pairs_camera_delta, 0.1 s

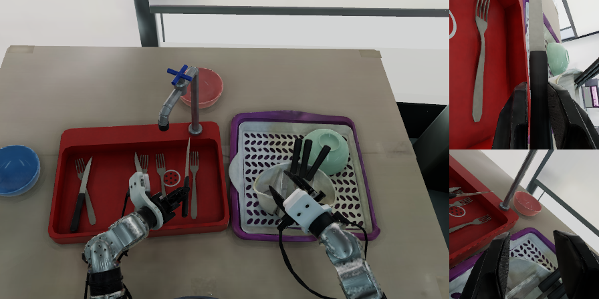R 110 66 756, -57 -62 54, 69 -71 -9, 37. L -91 92 855, 59 -41 70, 56 -42 -72, 16. Camera 885, 6 -52 -85

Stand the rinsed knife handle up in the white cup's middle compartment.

R: position x=-20 y=+8 z=-3 rotation rx=+10.7 ry=+3.0 rz=-5.3 grip=+1 | L: position x=-15 y=-10 z=-22 rotation rx=+5.3 ry=+10.2 rz=-7.2 grip=-16
